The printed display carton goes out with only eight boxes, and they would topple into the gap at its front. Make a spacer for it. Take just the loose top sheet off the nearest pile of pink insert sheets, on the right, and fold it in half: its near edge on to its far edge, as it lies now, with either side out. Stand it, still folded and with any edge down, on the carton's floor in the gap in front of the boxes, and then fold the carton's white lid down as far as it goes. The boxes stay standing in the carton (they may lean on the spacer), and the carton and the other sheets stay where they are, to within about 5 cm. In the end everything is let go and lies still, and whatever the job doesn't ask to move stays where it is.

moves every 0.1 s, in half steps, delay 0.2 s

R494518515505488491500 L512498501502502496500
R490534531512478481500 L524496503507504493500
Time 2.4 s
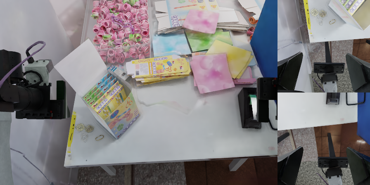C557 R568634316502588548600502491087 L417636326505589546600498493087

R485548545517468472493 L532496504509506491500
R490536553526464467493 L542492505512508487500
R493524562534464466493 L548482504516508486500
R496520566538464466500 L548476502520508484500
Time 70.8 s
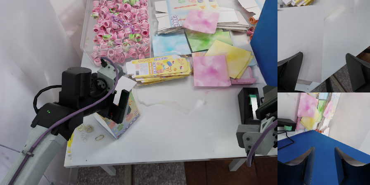C557 R555617319459554573474416548040 L462652340547565560580497440086

L499524492497496508500
L499524494497496508500
L498518498499496506500
L498510500501496506500
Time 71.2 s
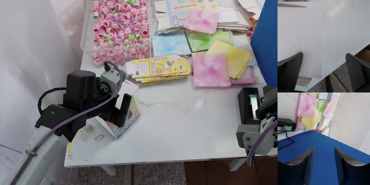C557 R555617319459554573474416548040 L462657338546568557580496440086

L498510500501496506500
L496510500501496506500
L496510498501496506500
L496510498499496506500
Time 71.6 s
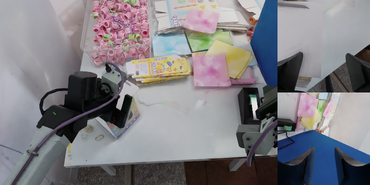C557 R555617319459554573474416548040 L463657339546567558580497440086

L496510496499496506500
L495508495500496504500
L495508495
L495508493
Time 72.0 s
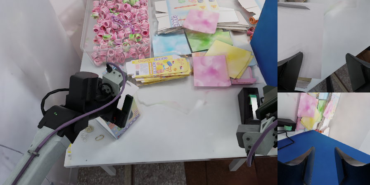C557 R555617319459554573474416548040 L463657339544567559580499441086

L497506494
L497506494
L497506494
L497506494
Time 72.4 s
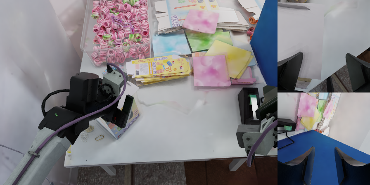C557 R555617319459554573474416548040 L463657339544567560581499441086

L488466482
L477424471
L458398447
L445382435
L445402435506502497500
L458422443508506497500
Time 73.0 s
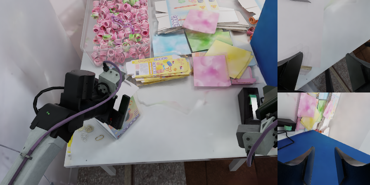C557 R555617319459554573474416548040 L458650333541571557583498444086

L475440459508510497500
L483450472508512497500
L488448481512510497500
L494444485517510496500
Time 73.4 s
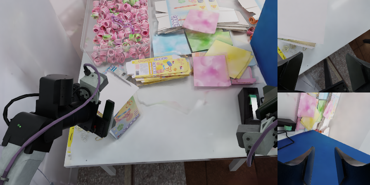C557 R555617319459554573474416548040 L450645324539574555584496446086

L495442487519510496500
L495440491519510494500
L495440493519510494500
L495442495519510494500
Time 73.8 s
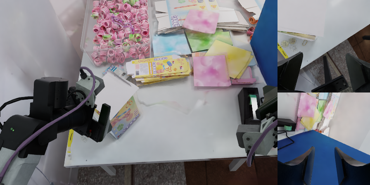C557 R555617319459554573474416548040 L449644322539574554584496445086

L498444498519510494500
L502446500521510496500
L506448503521510496500
L507450505521510496500
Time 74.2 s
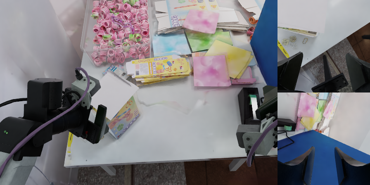C557 R555617319459554573474416548040 L447643320540574554584495445086

L507450507521510494500
L507450507521510494500
L507456507519508496500
L503470506512506497500
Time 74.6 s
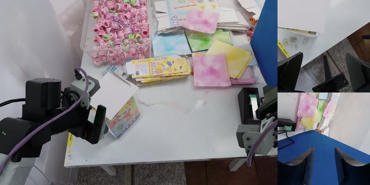C557 R555617319459554573474416548040 L448640320541572556582496444086

L501486508506502499500
L501496508
L501500506
L501500506
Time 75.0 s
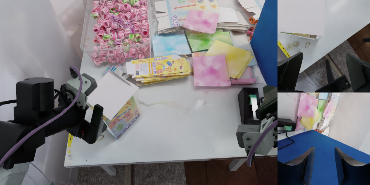C557 R555617319459554573474416548040 L448636320543569558581498441086

L501500506
L501500506
L501500506
L502502504
L502502504
hold
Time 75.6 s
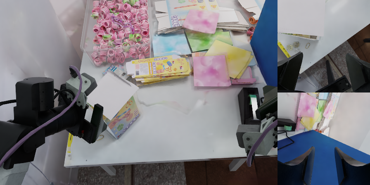C557 R555617319459554573474416548040 L448636321543568559581499441086

hold
hold
hold
hold
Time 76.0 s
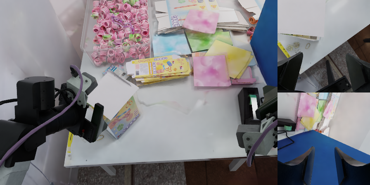C557 R555617319459554573474416548040 L448636321543569558581499441086

hold
hold
hold
hold
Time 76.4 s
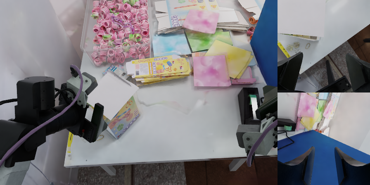C557 R555617319459554573474416548040 L448636321543569558581499441086

hold
hold
hold
hold
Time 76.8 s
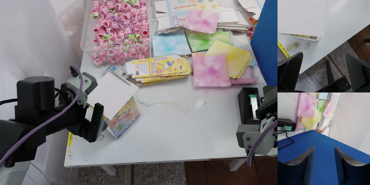C557 R555617319459554573474416548040 L448636321543569558581498442086

hold
hold
hold
hold
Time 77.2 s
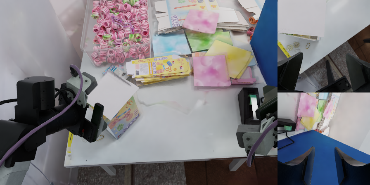C557 R555617319459554573474416548040 L448636321543569559581499442086

done
